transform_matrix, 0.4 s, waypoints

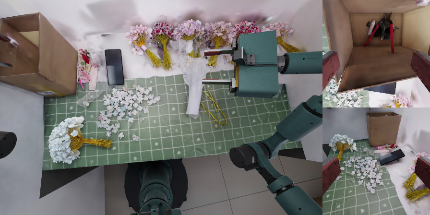R 453 -171 326, 19 92 -34, 98 -20 1, 73. L 559 403 280, 17 9 -98, 98 2 17, 68. Camera 287 -20 661, 19 -5 -98, -8 -100 4
right matrix: 0.063 0.980 0.188 0.453 0.338 -0.198 0.920 -0.171 0.939 0.005 -0.344 0.326; gripper: 0.073
left matrix: -0.039 0.985 0.169 0.559 0.995 0.023 0.095 0.403 0.090 0.172 -0.981 0.280; gripper: 0.068

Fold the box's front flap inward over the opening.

right gripper: 0.074
left matrix: -0.041 0.987 0.158 0.526 0.995 0.027 0.092 0.402 0.087 0.161 -0.983 0.243
